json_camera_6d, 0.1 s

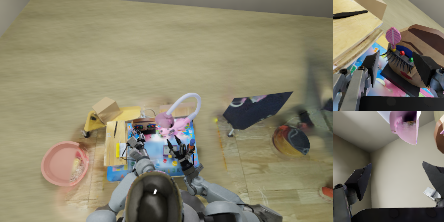R 28 155 1090, -49 -86 15, -52 42 75, 78. L -205 141 1232, -31 -54 78, 78 -61 -10, 51. Camera 1288, -1 -47 -88
{"right": {"position": [0.028, 0.155, 1.090], "rotation": [0.704, -0.287, 0.649, -0.516, 0.421, 0.746], "gripper": 0.078}, "left": {"position": [-0.205, 0.141, 1.232], "rotation": [-0.534, -0.581, -0.614, 0.785, -0.611, -0.104], "gripper": 0.051}}

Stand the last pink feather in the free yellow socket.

{"right": {"position": [0.028, 0.155, 1.090], "rotation": [0.704, -0.288, 0.649, -0.516, 0.421, 0.746], "gripper": 0.080}, "left": {"position": [-0.200, 0.148, 1.220], "rotation": [-0.533, -0.584, -0.613, 0.788, -0.606, -0.108], "gripper": 0.079}}
